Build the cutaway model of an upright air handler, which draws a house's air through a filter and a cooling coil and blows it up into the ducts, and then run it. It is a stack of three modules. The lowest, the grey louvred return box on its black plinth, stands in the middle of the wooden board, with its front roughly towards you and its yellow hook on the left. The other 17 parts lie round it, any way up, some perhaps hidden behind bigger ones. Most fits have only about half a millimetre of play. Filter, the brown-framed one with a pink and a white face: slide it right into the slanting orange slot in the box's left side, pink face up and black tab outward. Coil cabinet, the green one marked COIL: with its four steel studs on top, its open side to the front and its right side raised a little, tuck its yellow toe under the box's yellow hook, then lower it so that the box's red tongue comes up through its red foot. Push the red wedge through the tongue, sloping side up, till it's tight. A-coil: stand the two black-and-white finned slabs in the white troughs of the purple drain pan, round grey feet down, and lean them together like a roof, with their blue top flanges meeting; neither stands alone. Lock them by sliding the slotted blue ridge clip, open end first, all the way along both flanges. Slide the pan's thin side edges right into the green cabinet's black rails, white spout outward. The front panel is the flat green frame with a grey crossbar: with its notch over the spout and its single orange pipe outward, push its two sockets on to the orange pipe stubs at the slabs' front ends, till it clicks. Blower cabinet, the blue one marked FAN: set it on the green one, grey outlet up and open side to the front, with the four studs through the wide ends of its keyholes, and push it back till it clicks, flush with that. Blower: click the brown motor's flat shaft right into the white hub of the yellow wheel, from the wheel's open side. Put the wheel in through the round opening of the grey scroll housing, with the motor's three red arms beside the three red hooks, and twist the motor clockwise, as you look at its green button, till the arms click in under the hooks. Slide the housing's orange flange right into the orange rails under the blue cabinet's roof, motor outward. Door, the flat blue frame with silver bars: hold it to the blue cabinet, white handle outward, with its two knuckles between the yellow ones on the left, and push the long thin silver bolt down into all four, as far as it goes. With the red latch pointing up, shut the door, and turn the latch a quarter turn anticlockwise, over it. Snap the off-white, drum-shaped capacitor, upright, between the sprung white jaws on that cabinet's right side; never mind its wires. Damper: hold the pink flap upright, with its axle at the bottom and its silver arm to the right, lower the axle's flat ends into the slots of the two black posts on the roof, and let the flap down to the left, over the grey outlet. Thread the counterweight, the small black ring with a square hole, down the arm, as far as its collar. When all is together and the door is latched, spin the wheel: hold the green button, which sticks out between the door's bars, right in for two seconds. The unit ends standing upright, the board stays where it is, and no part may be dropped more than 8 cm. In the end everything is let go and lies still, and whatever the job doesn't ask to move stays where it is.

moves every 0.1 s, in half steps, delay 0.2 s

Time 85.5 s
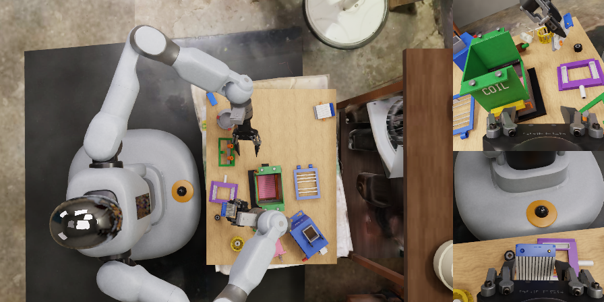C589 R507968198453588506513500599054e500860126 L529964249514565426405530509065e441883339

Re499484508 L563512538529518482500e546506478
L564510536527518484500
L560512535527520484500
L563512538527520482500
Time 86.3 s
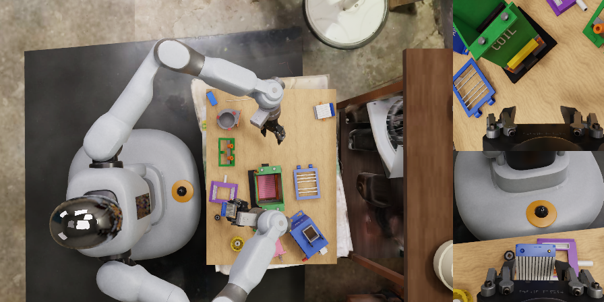C589 R507967198453588506513500599054e499859127 L553971264514587453424540551065e460880328

L559514539527520482500e529514478
L558514533527520484500
L556514530527520484500
L556516534527520484500
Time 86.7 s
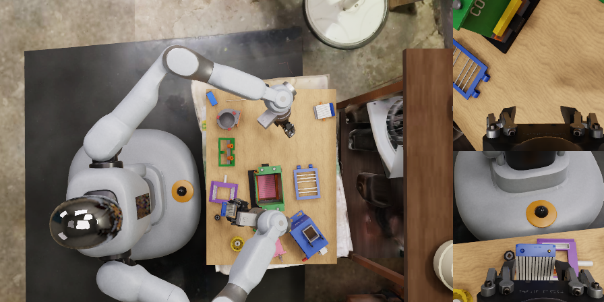C589 R507967198453588506513500599054e499859127 L565974273520593470438535570065e467881323

L555516538527520484500
L555516536527520484500
L553520536527520484500
L553520536528520486500
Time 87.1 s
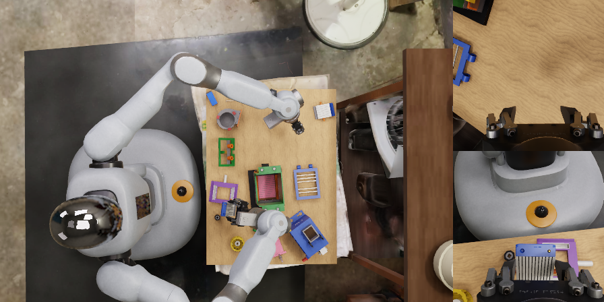C589 R507967198453588506513500599054e499859127 L577977280529595486454527585065e473880317

Re497490504 L548520531526518488500
Re497490504 L541516526520514489500
L531514525516512490500
L518508515509506493500
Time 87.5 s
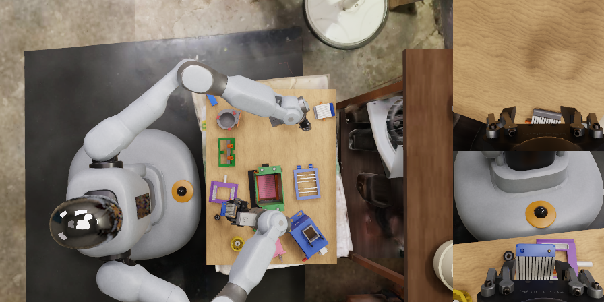C589 R507967198453588506513500599054e499858127 L588980287538593499470513594065e477881312

L513508510507504495500
L517508511509506495500
L517510511509506495500
L513506510507504497500
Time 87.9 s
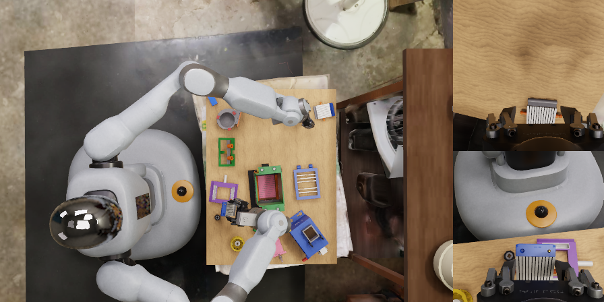C589 R507967198453588506513500599054e499858128 L592981290542590504476507597065e478882311

L509506509505504497500e508488489
L509506507505504497500e508486487
L509502509507504497500
L511502508507504497500
